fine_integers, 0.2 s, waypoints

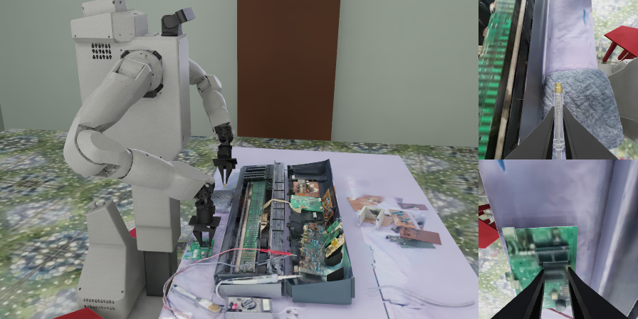R 267 -357 39, 0 -1 -100, 100 0 0, 29. L 281 53 105, 6 -63 -78, -100 -4 -4, 11. Camera 534 -1816 891, -10 93 -34, 99 10 0
26728,-35712,3929,22219,22110,-22,2888,28135,5328,10528,18732,-18215,7034,1069

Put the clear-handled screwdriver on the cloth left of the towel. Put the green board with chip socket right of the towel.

26487,-35458,2997,22228,22236,16,79,27583,13215,10415,18785,-18328,7011,0
